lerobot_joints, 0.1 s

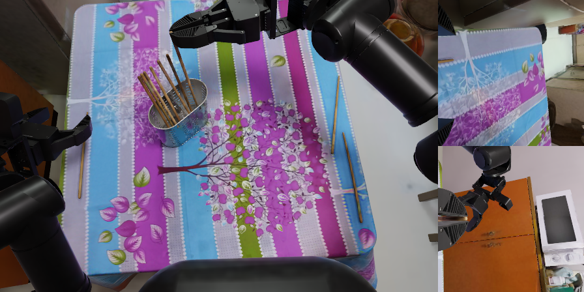R joints -68 -31 64 -74 -64 14 65, 509 49 308, -19 98 -9, 97 17 -16, 5. L joints -1 8 15 -133 -34 71 -64, 469 319 117, 76 -25 -60, -29 -96 4, 94. Camera 151 10 769, 30 -3 -95, -9 -100 0
{"right_j1.pos": -68.0, "right_j2.pos": -31.4, "right_j3.pos": 63.5, "right_j4.pos": -74.4, "right_j5.pos": -64.1, "right_j6.pos": 14.4, "right_j7.pos": 64.8, "right_grip.pos": 5, "left_j1.pos": -1.1, "left_j2.pos": 7.6, "left_j3.pos": 15.0, "left_j4.pos": -133.3, "left_j5.pos": -34.1, "left_j6.pos": 70.9, "left_j7.pos": -63.9, "left_grip.pos": 100}

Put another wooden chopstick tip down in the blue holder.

{"right_j1.pos": -65.1, "right_j2.pos": -31.4, "right_j3.pos": 64.5, "right_j4.pos": -73.4, "right_j5.pos": -62.6, "right_j6.pos": 11.2, "right_j7.pos": 65.4, "right_grip.pos": 0, "left_j1.pos": -1.1, "left_j2.pos": 7.6, "left_j3.pos": 15.0, "left_j4.pos": -133.3, "left_j5.pos": -34.1, "left_j6.pos": 70.9, "left_j7.pos": -63.9, "left_grip.pos": 100}
